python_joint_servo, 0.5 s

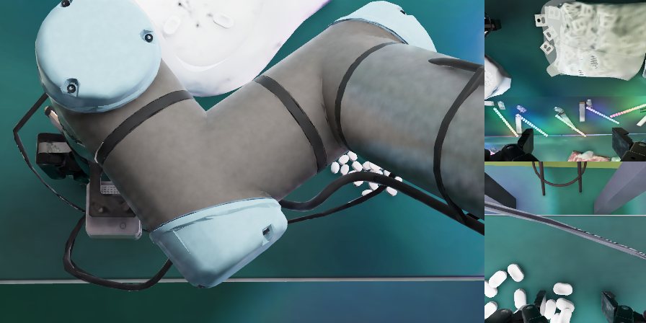R joints 127 -74 123 -140 -90 37, 294 86 8, 0 -1 -100, -1 100 -1, 66. L joints 72 -126 112 -102 -82 -17, 371 362 418, 47 0 -88, -1 100 0, 87. Camera 96 41 790, 27 -8 -96, 0 -100 9
right.servo_j([2.220, -1.285, 2.153, -2.435, -1.575, 0.639])
right.gripper.move(0.066)
left.servo_j([1.256, -2.208, 1.955, -1.784, -1.429, -0.290])
left.gripper.move(0.087)

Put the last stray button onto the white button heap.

right.servo_j([2.208, -1.296, 2.168, -2.439, -1.575, 0.628])
